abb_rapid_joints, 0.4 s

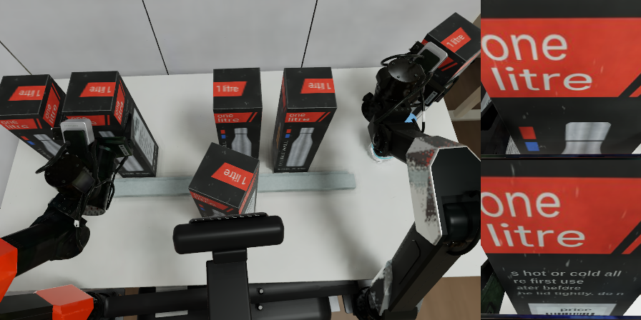R joints 4 105 -62 -44 -56 3, 451 -443 230, 60 -80 -4, -80 -60 0, 89. L joints -30 79 -30 -50 28 0, 346 239 230, 100 0 -9, 0 -100 -1, 88. Camera -2 -32 790, 41 1 -91, -2 -100 -2
T_ROB_R: MoveAbsJ [4.4,105.4,-61.7,-44.5,-56.1,3.4], vmax, fine, tool0;
T_ROB_R: g_MoveTo 89.3;
T_ROB_L: MoveAbsJ [-30.1,79.0,-29.6,-49.9,28.0,0.0], vmax, fine, tool0;
T_ROB_L: g_MoveTo 88.1;

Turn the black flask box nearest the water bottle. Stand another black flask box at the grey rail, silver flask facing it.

T_ROB_R: MoveAbsJ [4.6,105.9,-61.2,-44.6,-56.2,3.5], vmax, fine, tool0;
T_ROB_R: g_MoveTo 94.2;
T_ROB_L: MoveAbsJ [-29.7,79.9,-28.9,-51.2,27.8,0.0], vmax, fine, tool0;
T_ROB_L: g_MoveTo 94.2;
